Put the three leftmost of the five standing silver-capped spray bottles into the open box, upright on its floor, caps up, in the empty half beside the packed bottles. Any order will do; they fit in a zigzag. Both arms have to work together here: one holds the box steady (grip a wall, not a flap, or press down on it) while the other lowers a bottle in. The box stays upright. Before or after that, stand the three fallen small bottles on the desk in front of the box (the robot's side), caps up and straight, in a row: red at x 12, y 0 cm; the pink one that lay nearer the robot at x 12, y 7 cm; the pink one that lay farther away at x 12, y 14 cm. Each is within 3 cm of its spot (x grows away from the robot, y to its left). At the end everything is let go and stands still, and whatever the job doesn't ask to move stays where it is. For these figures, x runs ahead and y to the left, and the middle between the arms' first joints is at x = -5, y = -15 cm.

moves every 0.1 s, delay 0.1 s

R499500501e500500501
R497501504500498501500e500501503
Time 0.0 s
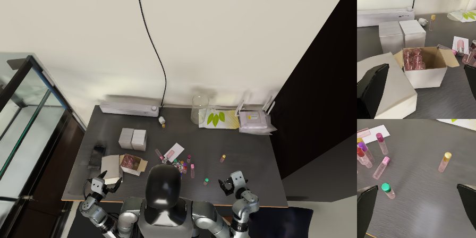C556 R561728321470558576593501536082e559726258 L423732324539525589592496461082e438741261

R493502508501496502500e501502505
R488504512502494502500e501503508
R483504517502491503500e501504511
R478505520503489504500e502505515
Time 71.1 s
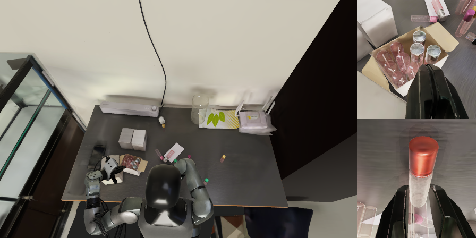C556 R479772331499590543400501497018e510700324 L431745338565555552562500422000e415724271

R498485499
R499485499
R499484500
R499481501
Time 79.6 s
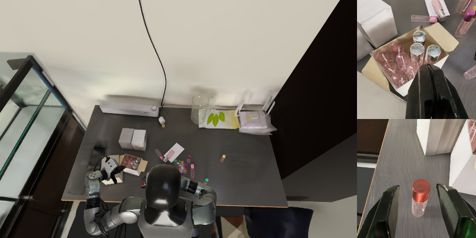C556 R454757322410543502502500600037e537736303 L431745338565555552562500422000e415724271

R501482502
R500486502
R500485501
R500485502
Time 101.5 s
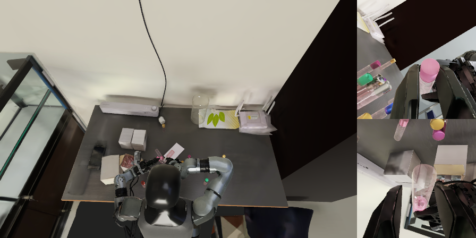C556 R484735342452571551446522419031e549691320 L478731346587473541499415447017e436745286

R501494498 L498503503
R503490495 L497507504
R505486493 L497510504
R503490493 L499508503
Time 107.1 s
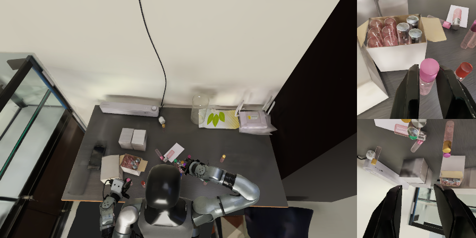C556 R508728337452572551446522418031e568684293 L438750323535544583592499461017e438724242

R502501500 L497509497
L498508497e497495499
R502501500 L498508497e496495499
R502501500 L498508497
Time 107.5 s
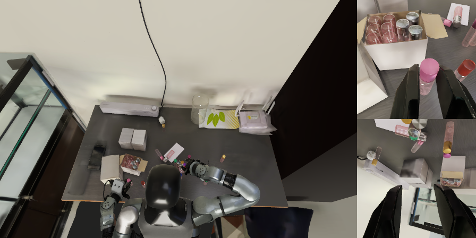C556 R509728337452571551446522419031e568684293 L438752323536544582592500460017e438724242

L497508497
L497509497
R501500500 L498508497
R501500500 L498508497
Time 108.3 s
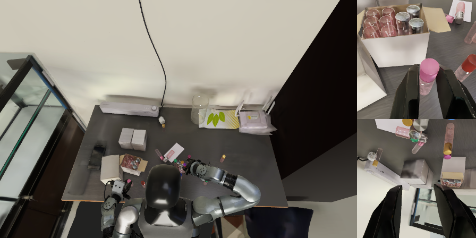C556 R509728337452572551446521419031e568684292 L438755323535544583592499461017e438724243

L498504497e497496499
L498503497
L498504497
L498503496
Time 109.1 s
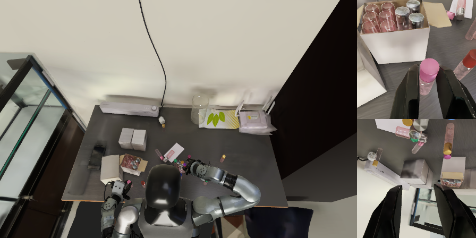C556 R509728337452572551446521419031e568684292 L438756322535545582592500461017e438724242

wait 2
L500502500
L500504500
L500505500
L500505501
L501505501
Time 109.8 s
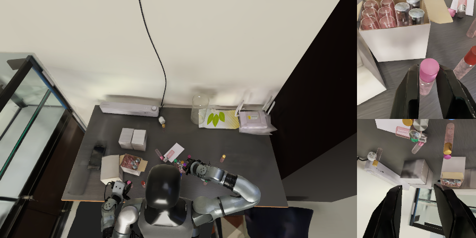C556 R509728337452572551446521419031e568684292 L438757322535546582592500461017e438724243

L501505501
L501505501
L500505501
L501505501
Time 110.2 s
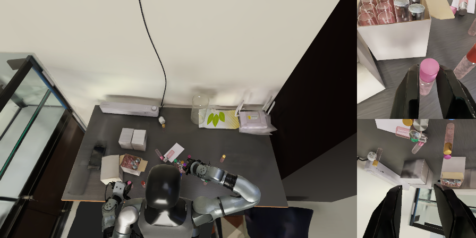C556 R509728337452572551446521419031e568684292 L438759322534546582592500461017e438725243

L501505501
L501503501
hold
hold
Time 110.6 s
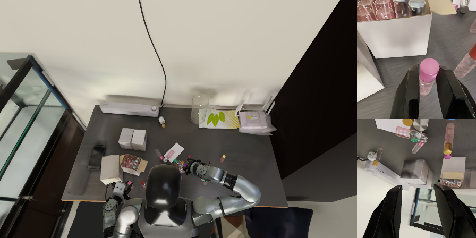C556 R509728337452572551446521419031e568684292 L438761322534546582592500461017e438726243

hold
hold
hold
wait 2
L500500500500501500522
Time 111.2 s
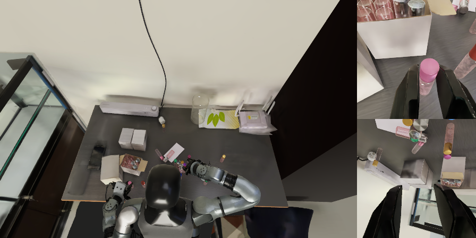C556 R509728337452572551446522419031e568684292 L438760323535546582592500461017e438726243

L500500500500501500522
L500500500500500500516
hold
hold
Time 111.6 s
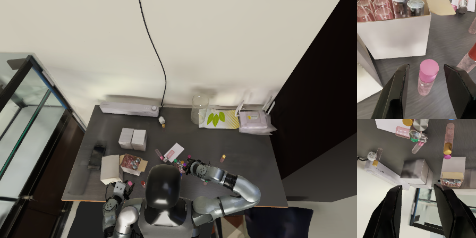C556 R509728337452572551446522419031e568684292 L438761323535546582592500461037e438726243

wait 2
L500494500
L500488500
L499483499
L499481500
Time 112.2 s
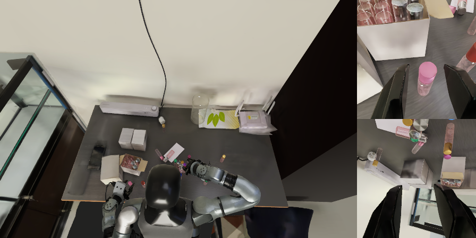C556 R509728337452572551446522419031e568684292 L438758322535546582592500460037e438724243

L499481500
L500483500
L500489500
L499495500
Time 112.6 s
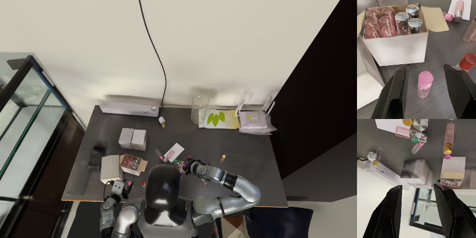C556 R509728337452572551446522419031e568684292 L438752322535546582592500460037e437722242

hold
hold
hold
L500500501e498500501
L504500504501501499500e497503503
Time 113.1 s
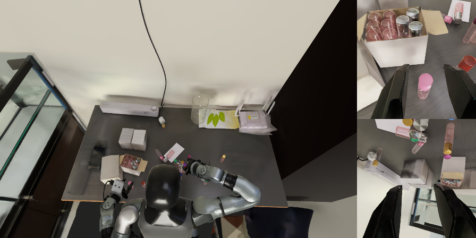C556 R509728337452572551446522419031e568684292 L438752322535546582592500460037e436722242

L509499509503504497500e496507506
L517498514506508495500e494512511
L521498517508510494500e492515514
L527497519510513493500e491517518
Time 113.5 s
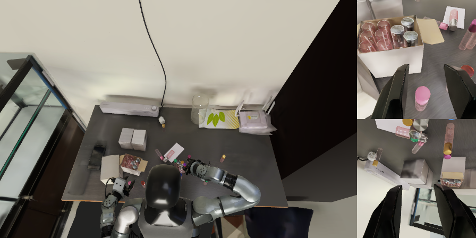C556 R509728337452572551446522419031e568684292 L443751327543538582589499454037e434725246

L532496521511515493500e489519522
L537495522512518493500e488520527
L541494522513520494500e488520531
L545493520514523495500e488519536
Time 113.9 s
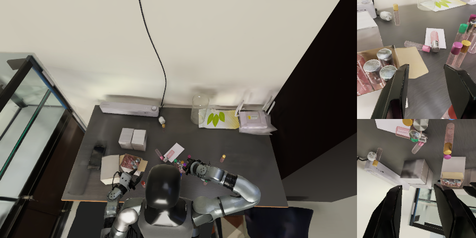C556 R509728337452572551446522419031e568684292 L454748336562521576578501437037e431732255

L548492517514525497500e489517539
L549492513515526499500e490514542
L549493509515527502500e490510545
L548494505516528505500e491506547
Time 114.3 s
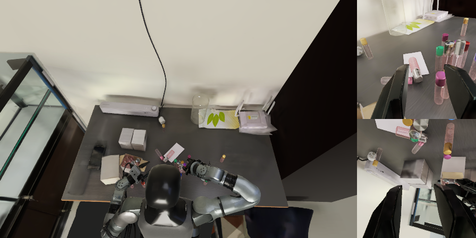C556 R509728337452572551446522419031e568684292 L471744342582507556555513418037e427737270

L546496501516529507500e492501549
L541500498516529510500e493497549
L534505497516528513500e494491548
L527508497517526516500e495487546
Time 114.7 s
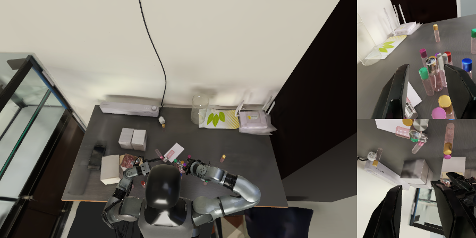C556 R509728337452572551446522419031e568684292 L485742343596508526522536409037e424736287

L518511497517525518500e496482543
L510513499517523520500e497479540
L501514503517520521500e498475537
L493514506517518522500e498473533
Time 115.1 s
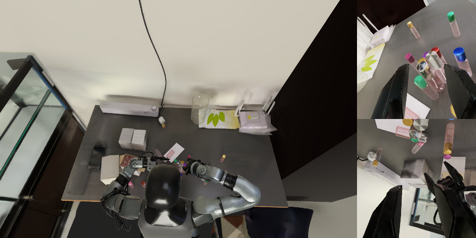C556 R509728337452572551446522419031e568684292 L490745343596527502486556418037e423730302

L485513510516516523500e498471529
L479510513515513523500e499471524
L474507516515510522500e499471520
L471504518514508521500e499472516
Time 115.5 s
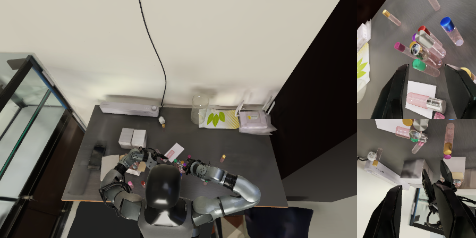C556 R509728337452572551446522419031e568684292 L484748347585552494457563435037e423720311

L470501519513506520500e499473513
L469498518511504518500e499475510
L470496517510503516500e499478507
L473494516509502514500e500481505
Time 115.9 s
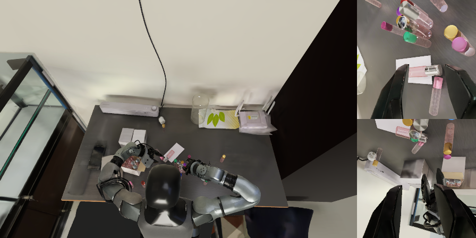C556 R509728337452572551446522419031e568684292 L474748352572569496440559447037e422712314

L477493514508501511500e500484504
L481492512507500508500e499487502
L488493509505500505500e500491502
L494493508504500503500e501495502
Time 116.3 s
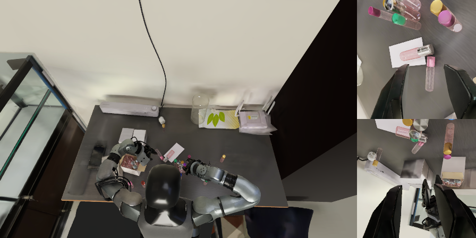C556 R509728337452572551446522419031e568684292 L468748354564577499433556451037e422708315

L497493507503499501500
L498492507503499500500
L499491508503499500500
L499491508503499500500
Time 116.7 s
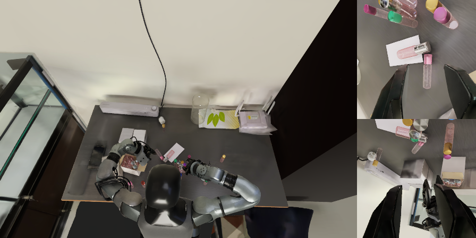C556 R509728337452572551446522419031e568684292 L467748354563578499432554451037e422707315

L500493506503499499500
L501495503
L501497502
hold
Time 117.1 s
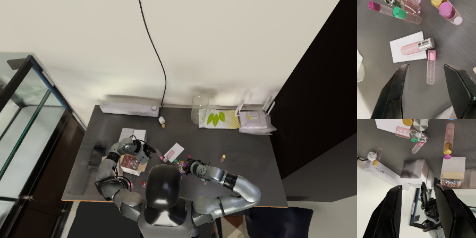C556 R509728337452572551446522419031e568684292 L467746356563577501433556452037e422707316

hold
L502501501499500501500e502500502
L508507502497500503500e506500506
L514516503493499507500e512500512
L519527503490498512500e518499518
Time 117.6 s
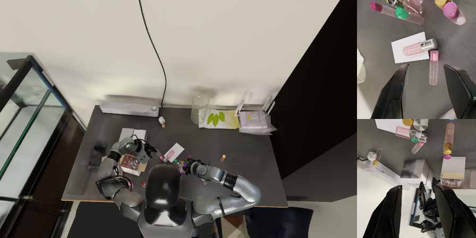C556 R509728337452572551446522419031e568684292 L470747357562579499431554452037e425706318

L519534504490497518500e524497521
L516537505491496523500e529495522
L510537507495495528500e532492521
L501534510499495533500e534489519
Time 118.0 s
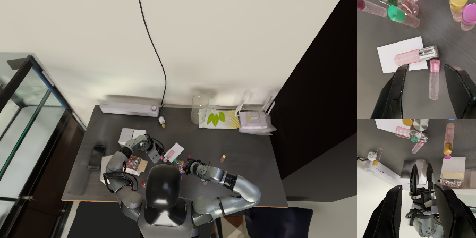C556 R509728337452572551446522419031e568684292 L479756358543590493422533447037e434704325

L492528515504494535500e535486516
L484519519508494534500e533485512
L479511522511494530500e528486508
L479504520511495524500e521489505
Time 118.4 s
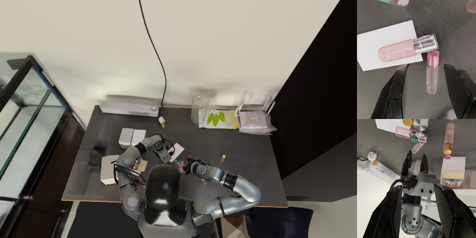C556 R509728337452572551446522419031e568684292 L479762364508600502416507446037e445700330

L483501515509496517500e514493502
L488501509505498510500e507497501
L493501505502500505500
L496500503501500503500
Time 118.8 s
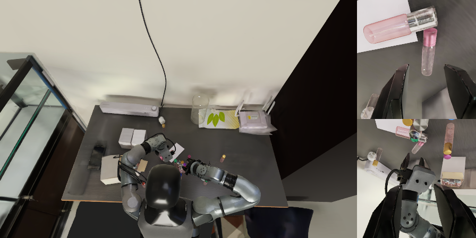C556 R509728337452572551446522419031e568684292 L476763367495600508418501443037e450698331

L495500503
L496500502
L496500502
L497500502
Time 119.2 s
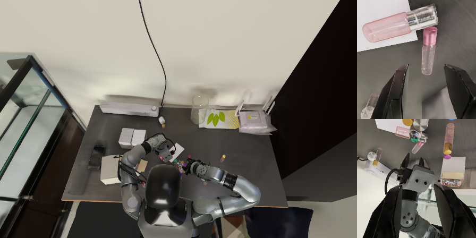C556 R509728337452572551446522419031e568684292 L475763367494599509418500443037e450698331

L498500502
hold
hold
hold
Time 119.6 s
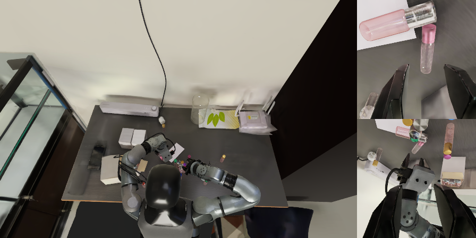C556 R509728337452572551446522419031e568684292 L475763368493599509418500443038e450698331

hold
L499505500500500500494
L497509499500500500494
L496512499
L496512498
L498511499
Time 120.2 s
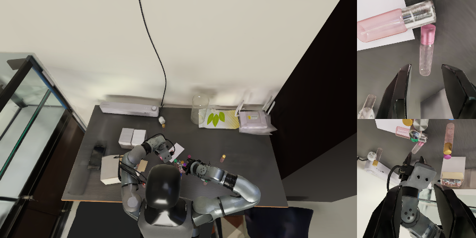C556 R509728337452572551446522419031e568684292 L474766368493599510418500443032e450699331

L499511499
L499511499
L499510499
L500509498
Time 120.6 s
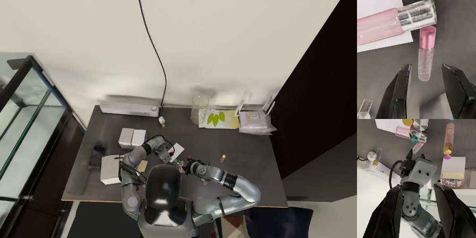C556 R509728337452572551446522419031e568684292 L473769368493599510418500443032e451701331

L500508498
L499508499
L499508499
L499508499
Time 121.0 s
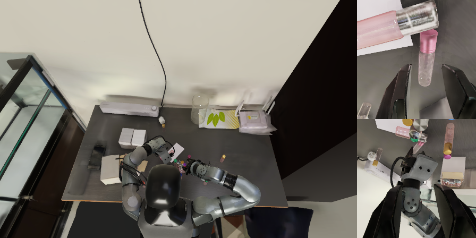C556 R509728337452572551446522419031e568684292 L473771368493599510418500443032e451703331

L499507498
L500507498
L500508498
L500508498
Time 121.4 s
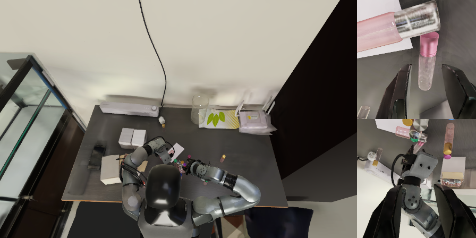C556 R509728337452572551446522419031e568684292 L474773368493599510418500443032e452704331

L499508498
L499507498
L499508498
L499506498
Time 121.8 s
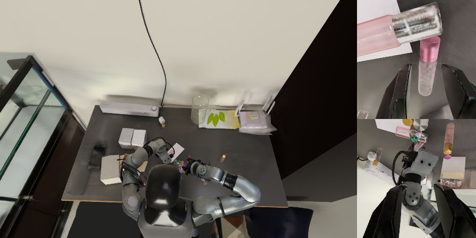C556 R509728337452572551446522419031e568684292 L473774368493599510418500443032e452705331

L499504498
L499502498
L499502498
L499502498
L499502499
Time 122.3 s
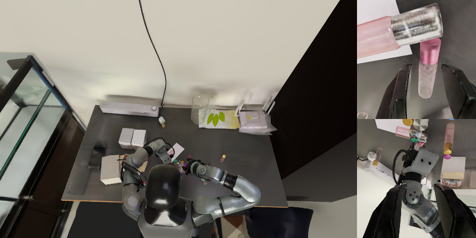C556 R509728337452572551446522419031e568684292 L473775368493599510418500443032e452706331

hold
hold
hold
hold
